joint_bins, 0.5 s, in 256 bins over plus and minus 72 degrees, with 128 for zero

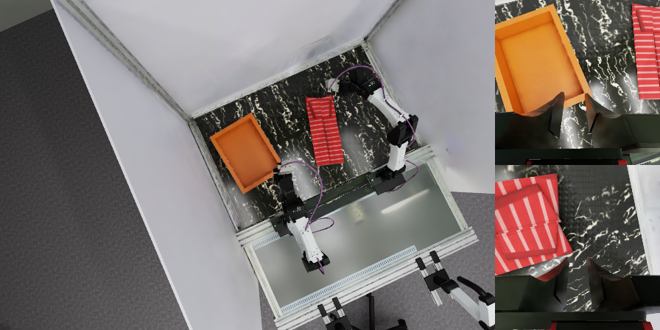R joints 7 132 118 -46 -17 -55, 547 -219 98, 44 35 -83, 85 -45 27, 30. L joints -4 53 52 -33 11 7, 284 262 227, 81 -23 -54, -28 -96 0, 33. Camera 289 420 1354, 7 -2 -100, -42 -91 -1

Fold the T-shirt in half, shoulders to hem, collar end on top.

127 130 130 126 127 124 91 128 128 128 128 128 128 104
